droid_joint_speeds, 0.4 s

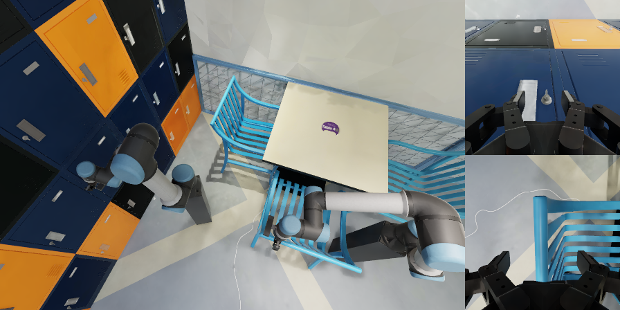R joints -157 -60 84 -114 -90 10, -180 52 126, 0 0 -100, 99 -10 0, 85. L joints -23 -81 130 -161 -93 187, -141 1111 102, 4 38 -92, -99 10 0, 48. Camera -404 227 1270, 48 12 -87, 25 -97 0

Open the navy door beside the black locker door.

[0.00, 0.00, 0.00, 0.00, 0.00, 0.00, 0.00, 0.00, 0.00, 0.00, 0.00, 0.00, 0.00, 0.44]
